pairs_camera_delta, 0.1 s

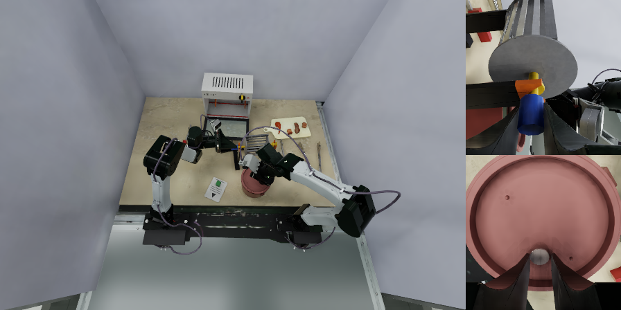R 131 116 917, -39 29 87, 36 -83 43, 19. L 7 -38 949, 99 -8 6, 3 -34 -94, 23. Camera 979, 2 -47 -88

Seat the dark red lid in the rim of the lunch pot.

R: position x=+0 y=+5 z=+8 rotation rx=-1.9 ry=+1.4 rz=-0.8 grip=-19 | L: position x=+0 y=+0 z=+0 grip=-23
